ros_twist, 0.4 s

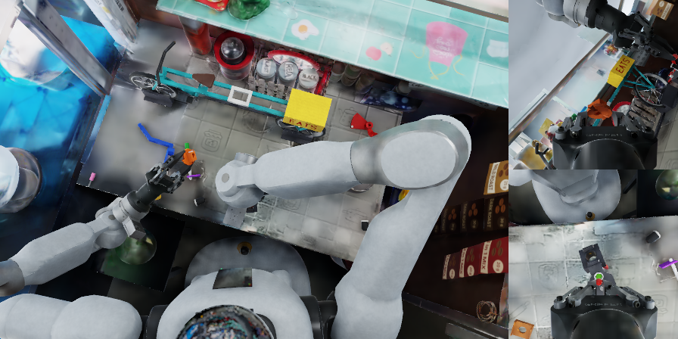R 291 -37 124, 8 -3 -100, 39 92 0, 11. L 381 117 182, 57 -78 26, -27 -48 -84, 43. Camera 160 -41 1182, 17 -1 -98, -6 -100 0

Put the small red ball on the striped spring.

right_twist: {linear: {x: 0.000, y: 0.002, z: -0.033}, angular: {x: 0.00, y: 0.00, z: 0.00}}
right_gripper: {position: 0.000}
left_twist: {linear: {x: 0.000, y: 0.000, z: 0.000}, angular: {x: 0.00, y: 0.00, z: 0.00}}
left_gripper: {position: 0.029}
